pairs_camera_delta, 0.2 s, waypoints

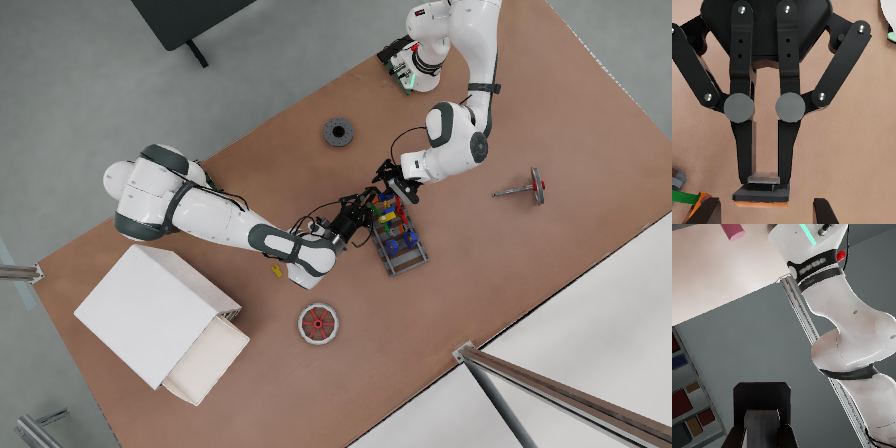R 105 -92 1184, 60 -75 28, -67 -66 -33, 18. L 137 -116 1156, -56 17 81, -67 -67 -32, 49. Camera 1466, -1 -18 -98

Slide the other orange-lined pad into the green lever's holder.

R: position x=+0 y=+0 z=+0 rotation rx=+0.0 ry=+0.0 rz=+0.1 grip=-17 | L: position x=-5 y=+7 z=+5 rotation rx=-0.4 ry=-0.9 rz=+0.5 grip=+1
